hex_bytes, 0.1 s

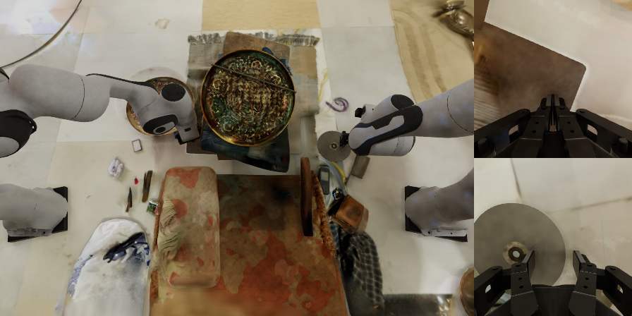R 446 991 416, -8 100 1, 98 8 -17, 47. L -200 993 455, 0 100 -1, -94 0 -34, 1. Camera 1017, -1 94 34, 100 1 0

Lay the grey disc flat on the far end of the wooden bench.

80880B7F67F98037FE727800800800800800800FF4
